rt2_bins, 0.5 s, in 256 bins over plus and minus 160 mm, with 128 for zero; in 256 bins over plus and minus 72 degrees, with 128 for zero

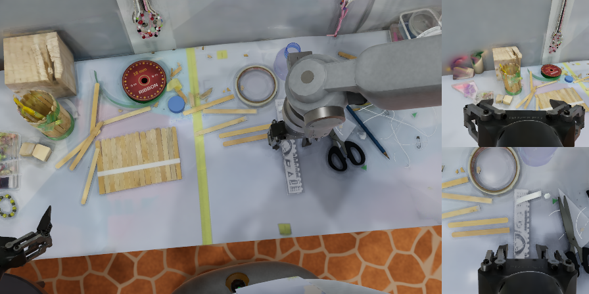R 358 -141 11, 0 0 -100, -9 -100 0, 51. L 304 340 182, 79 -21 -57, -26 -97 0, 102. Camera 95 52 1004, 28 -6 -96, -20 -98 0

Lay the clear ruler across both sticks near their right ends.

0 128 128 127 128 128 128 178 128 128 128 128 128 128 0
